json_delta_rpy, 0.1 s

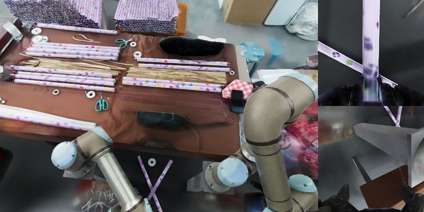R -25 -580 810, 41 26 -87, 22 90 37, 88. L -159 9 196, 22 -6 -97, 46 89 5, 23. Camera -137 -43 1781, 48 2 -88, 9 -100 2

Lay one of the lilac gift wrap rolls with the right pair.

{"left": {"position": {"x": 0.3, "y": 0.7, "z": 28.2}, "rotation": {"roll": -0.5, "pitch": -3.1, "yaw": -2.4}, "grip": 0.11}}
